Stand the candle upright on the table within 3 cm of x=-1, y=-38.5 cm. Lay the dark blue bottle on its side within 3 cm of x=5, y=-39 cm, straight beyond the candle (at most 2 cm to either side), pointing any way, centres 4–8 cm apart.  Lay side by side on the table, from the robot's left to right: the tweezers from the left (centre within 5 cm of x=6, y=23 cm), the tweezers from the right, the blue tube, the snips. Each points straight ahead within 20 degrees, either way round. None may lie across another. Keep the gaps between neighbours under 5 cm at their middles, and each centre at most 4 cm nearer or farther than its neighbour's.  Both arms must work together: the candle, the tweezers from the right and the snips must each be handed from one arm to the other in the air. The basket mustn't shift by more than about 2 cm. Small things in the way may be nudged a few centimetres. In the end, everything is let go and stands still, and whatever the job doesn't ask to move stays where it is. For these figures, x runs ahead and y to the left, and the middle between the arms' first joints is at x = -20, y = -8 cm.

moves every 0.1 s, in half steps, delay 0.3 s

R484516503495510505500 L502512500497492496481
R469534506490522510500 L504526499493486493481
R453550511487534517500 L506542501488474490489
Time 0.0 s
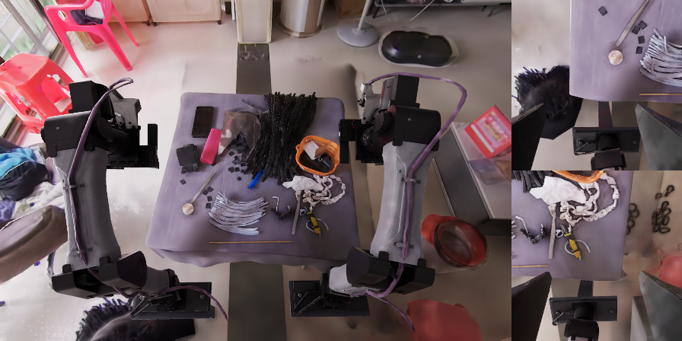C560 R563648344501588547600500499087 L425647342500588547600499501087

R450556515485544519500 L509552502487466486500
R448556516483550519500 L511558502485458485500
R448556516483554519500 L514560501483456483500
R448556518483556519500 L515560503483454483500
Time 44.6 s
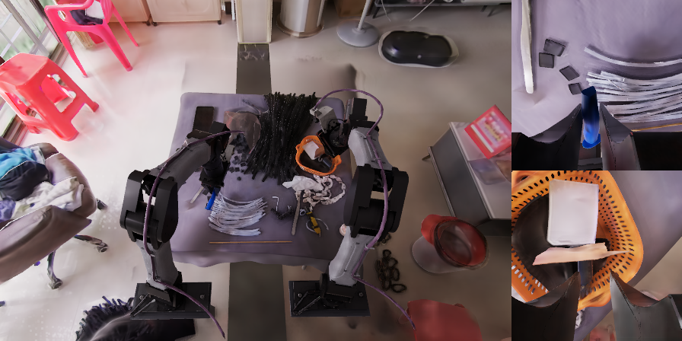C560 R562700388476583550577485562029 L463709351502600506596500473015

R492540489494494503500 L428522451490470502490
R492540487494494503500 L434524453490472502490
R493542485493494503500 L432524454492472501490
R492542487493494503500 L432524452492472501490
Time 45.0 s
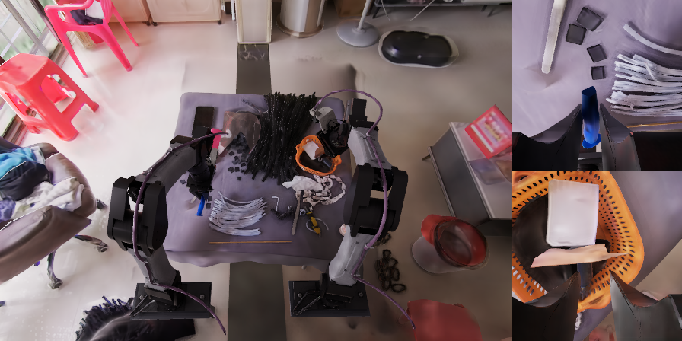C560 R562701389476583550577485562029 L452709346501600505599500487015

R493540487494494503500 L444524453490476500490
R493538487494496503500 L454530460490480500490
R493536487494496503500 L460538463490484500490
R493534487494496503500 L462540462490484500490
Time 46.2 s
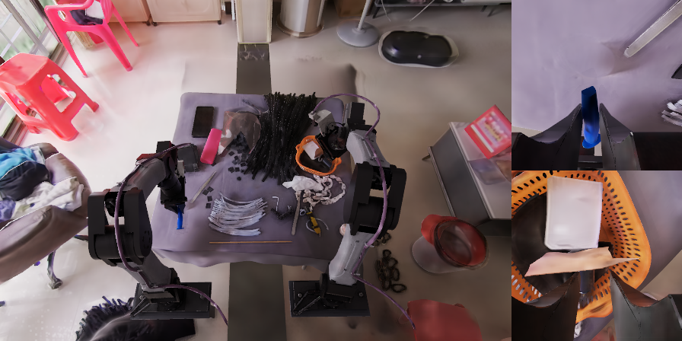C560 R561705388475583549577486563029 L433716337500600503599500513015

L497540472488498500490
L496536470486498499490
L496534470486498499490
L497534472486498501490
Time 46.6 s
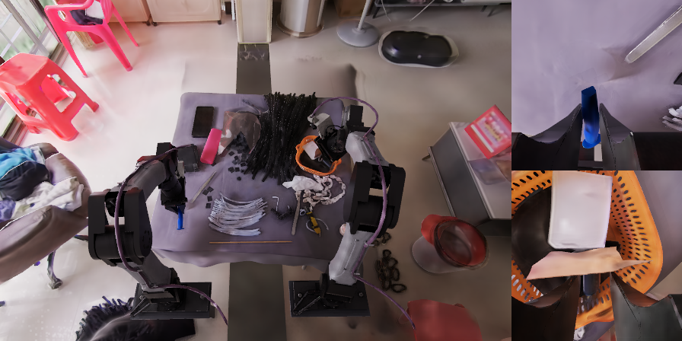C560 R561708387474584547576487564029 L433717338500600505599500514015

L497534472486498501490
L497534472486498499490
L498528476488500500490
L497516486494500499490
L499506494
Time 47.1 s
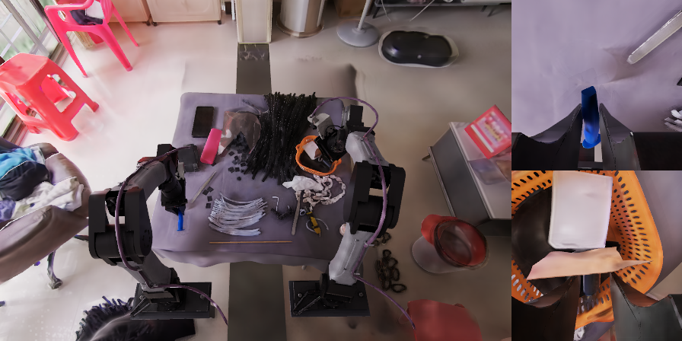C560 R561708387474584547576487564029 L433719337500600503599500514015

hold
hold
hold
hold
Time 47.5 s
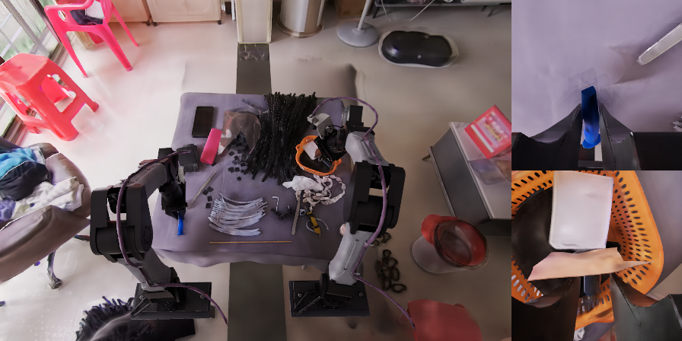C560 R561708387474584547576487564029 L433721334500600499599500514015

R500506500 L500500500500500500517
R500512500 L500500500500500500517
R500518500 L500500500500500500513
R500522500
R500522500 L500482502
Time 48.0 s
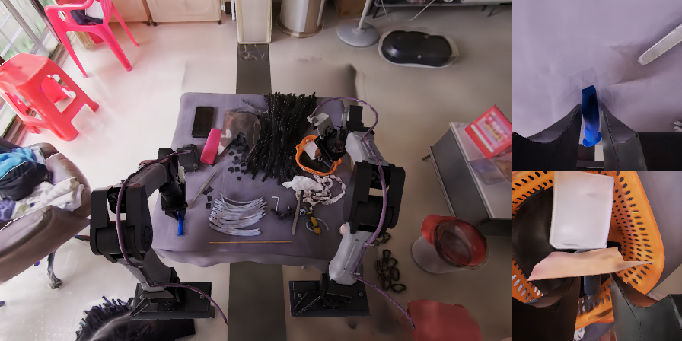C560 R561708387474584547576488564029 L433721334500600499599500515024

R500520500 L500462502
R500514500 L505436517504508499500
R500514500 L510412543514516499500
R500514500 L513408557522518500500
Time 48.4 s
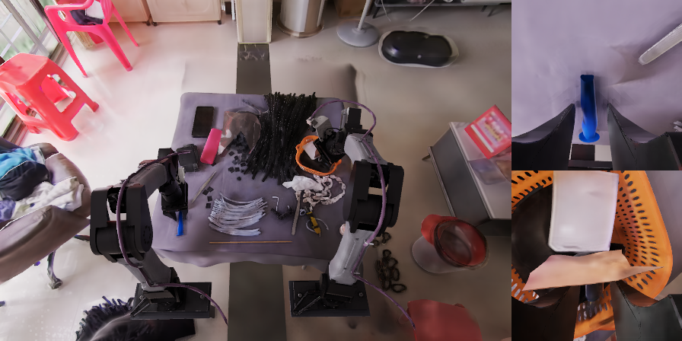C560 R561711387474585547576488564029 L433721333500600497599500515031

R502512500500500500493 L520418565528530499500
R500510500500500500493 L531430569530540496500
R502510500500500500495 L538444572529550494500
R502508500 L540452572529552494500
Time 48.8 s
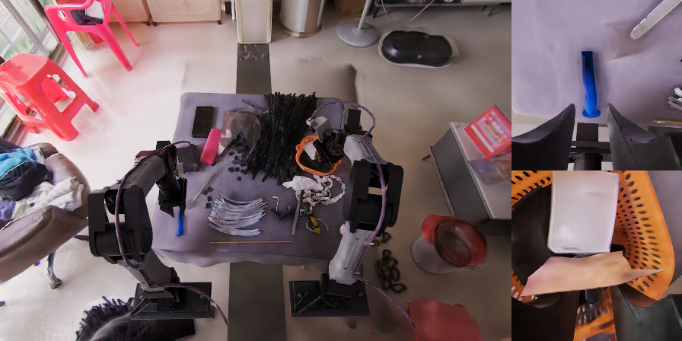C560 R561712387474584547576488564028 L433713335500600497600500510031

R502506500 L542464570527554493500
R502506498 L542472570527554493500
L532478553521542494500
L530488543517538495500
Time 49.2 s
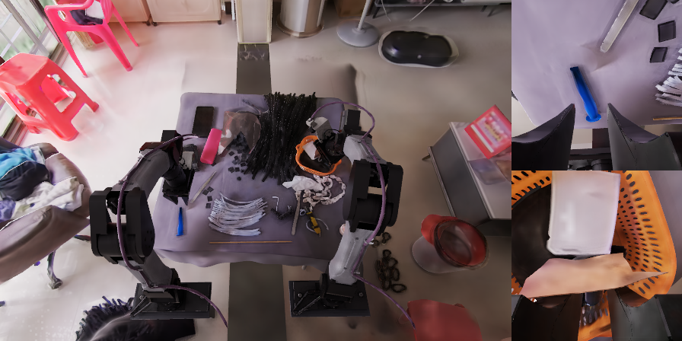C560 R560713387474584547575487564022 L437708344502600507599499487031

L528492542515534495500
L529496537515532493500
L526496530511526494500
L525496524509524494500
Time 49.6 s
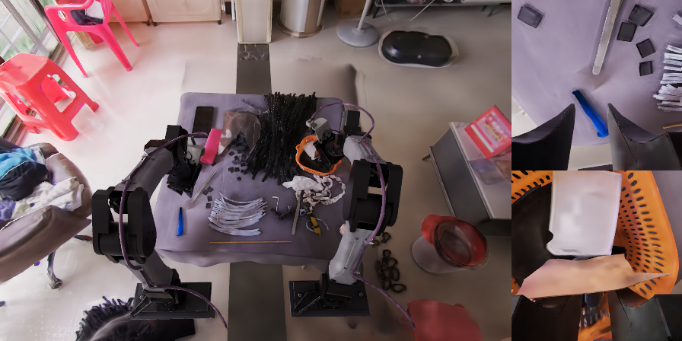C560 R560713387474584547575487564022 L440707350506599516595500468031

L524502520509522494500
L524504520509522494500
L523508512507520495500
L523510504503518495500
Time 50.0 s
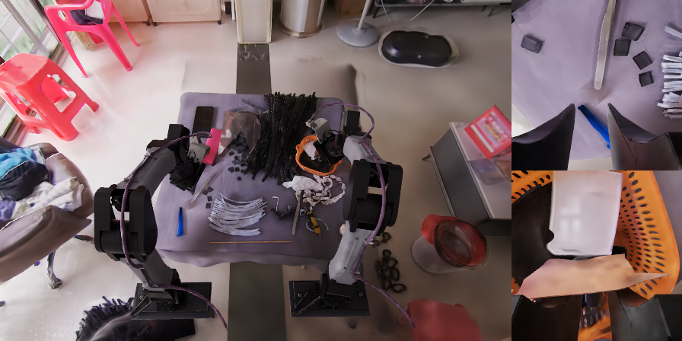C560 R560713387474584547575487564022 L442708354509598520591501458031

R500498500500500500486 L520508500501514496500
R500498500500500500486 L520504500499510496500
R500498502500500500491 L518500499499508496500
R500498502500500500491 L518500501499506496500
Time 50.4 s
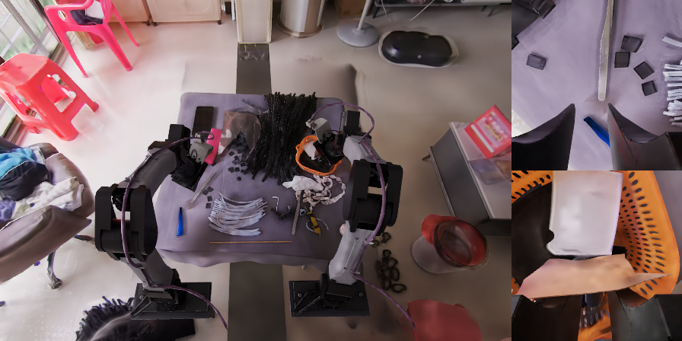C560 R560713387474584547575487565021 L442709357511597524587502451031

R500498502500500500491 L518498501499506496500
L518498501499506496500
L514496501501504496500
L508496500
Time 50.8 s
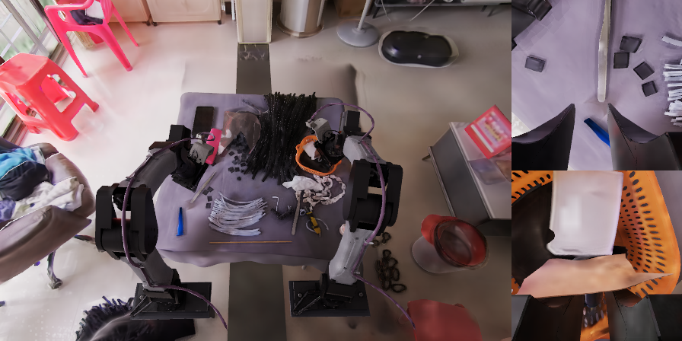C560 R560713387474584547575488565019 L443710357511597523586502450031

L504496501
R498496502 L502496502
L500496502
L500496502
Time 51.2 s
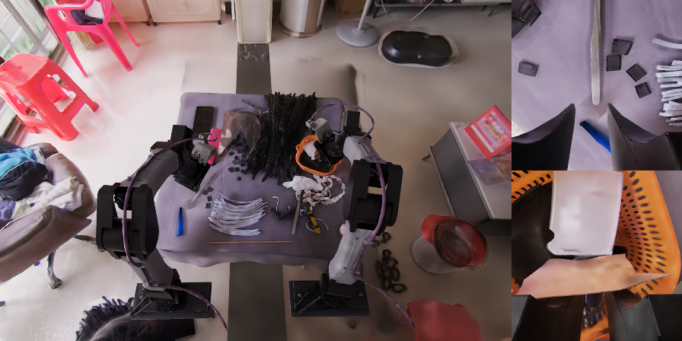C560 R560713387474584547575488565019 L445710357514596523586500448031

R502496502 L500496502
R500496502 L498496502
R501496504 L498496502
R501496504 L498496502
R501496504 L498496502
R501496504 L498496502
R501498504 L498496502
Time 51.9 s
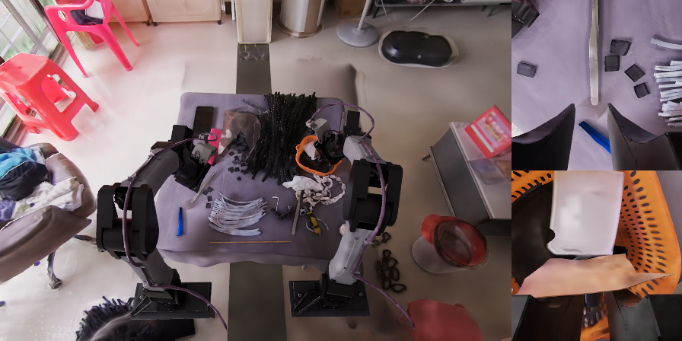C560 R560713387474585546575488565019 L445710357514596523585500448031

L498496502
hold
L498496502
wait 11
R499484504 L502518502495500505500
R498470509 L505536503487502508500
R497442507 L505548505485500509500
R496426501 L502558502485500509500
R496428499502502500490 L500552498487498507500
R503434475504516501490 L500546498491498506500
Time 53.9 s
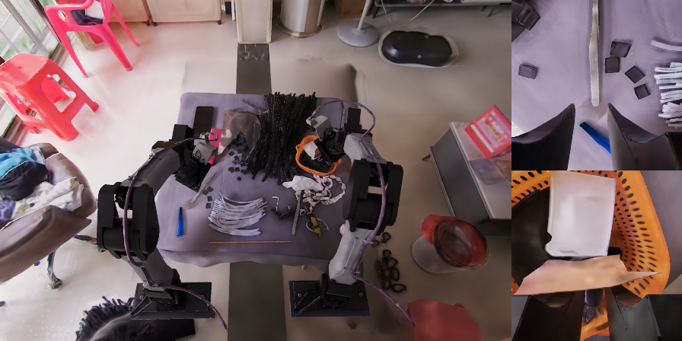C560 R561710388474584547575488565018 L445711357513597522585501447031

R510436445504528501490 L499548494491498504500
R513444437502530500490 L498544490491498504500
R519464425502536498490 L499546484487498505500
R524490412498544498490 L498548480487496505500
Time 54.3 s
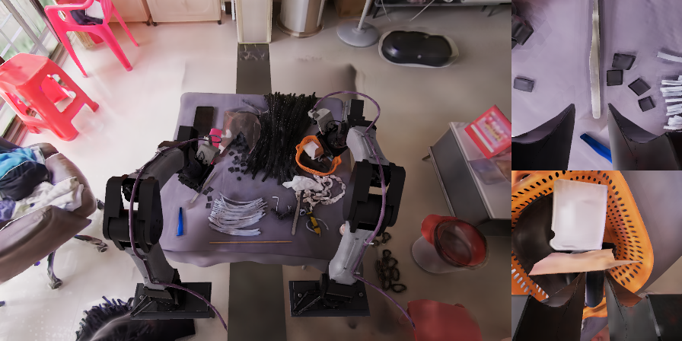C560 R561703387474585547577489563018 L446715359511597520584501447031

R524504420496538499490 L498546478487496505500
R530500421498542498490 L498542476487498505500
R535500416498548498490 L497540472484498503500
R531500425498540498490 L497540472484498503500
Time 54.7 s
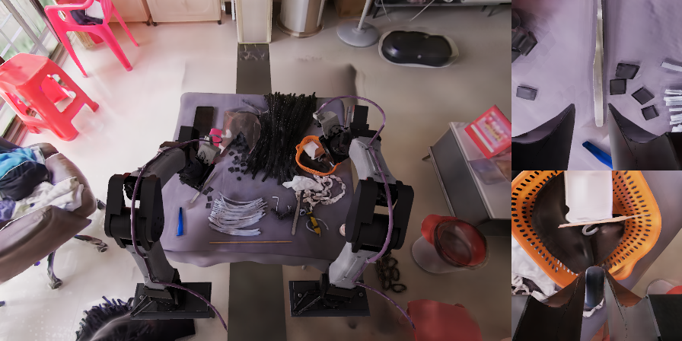C560 R561698378481584551586489550018 L446716361511597522584502446031

R533498425499544496490 L497540474484498503500
R535502414499548496490 L497540474484496503500
R530504423497540496490 L498534476488498502500
R533500425500544498490 L499518484493498503500
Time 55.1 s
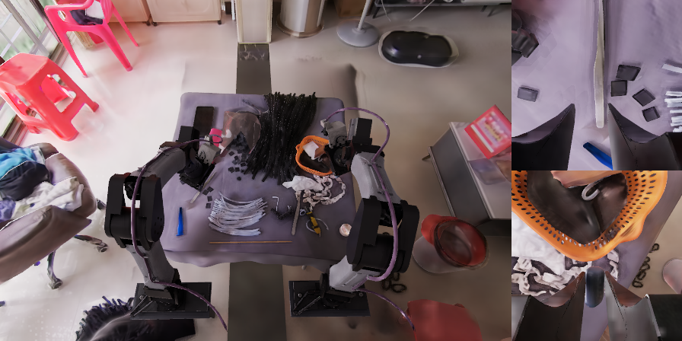C560 R564698368489584554593489535018 L446717361511597522584502446031

R533506416500548498490 L499506494
R530508423498540498490
R531516425499542496490
R532530419497544496490
